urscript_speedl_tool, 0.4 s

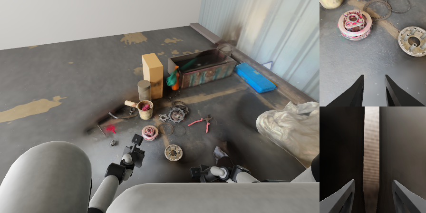R 181 845 288, -56 82 -6, -10 1 100, 49. L -97 741 403, 33 66 67, 90 0 -45, 27. Base. Camera 879, 0 71 70, 100 0 0

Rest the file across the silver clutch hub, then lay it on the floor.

speedl(in_tool([-0.004, 0.004, 0.024, -0.01, -0.02, 0.01]), a=5) # right
rq_move(115) # right
speedl(in_tool([0.002, -0.001, -0.001, 0.00, 0.00, 0.00]), a=5) # left
rq_move(175) # left
set_base([0.000, 0.000, 0.000])
